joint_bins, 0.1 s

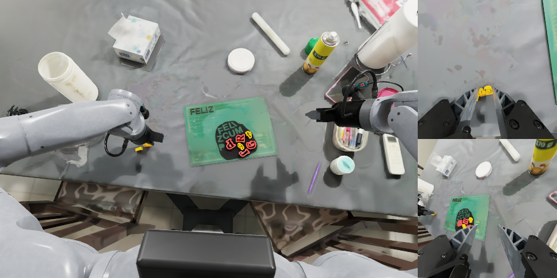R joints 4 -3 -25 -104 98 44 13, 390 -286 161, 31 49 -82, 29 -87 -41, 37. L joints 12 -31 24 -108 -137 36 51, 312 221 23, -1 0 -100, -14 -99 0, 26. Camera 103 0 825, 28 2 -96, 5 -100 0

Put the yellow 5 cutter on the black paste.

128 128 128 128 128 128 128 114 124 125 126 123 119 126 136 59
